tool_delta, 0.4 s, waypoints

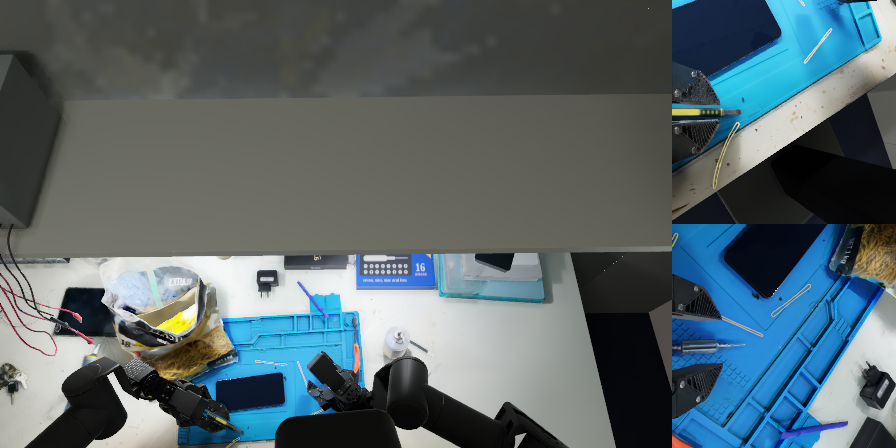R -42 1248 230, -41 82 40, 69 0 73, 42. L -270 1244 129, 51 82 -25, -44 0 -90, 16. Camera 1296, -1 89 45, 100 1 0

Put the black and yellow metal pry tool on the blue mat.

R481499531500500500499 L481499530500500499500
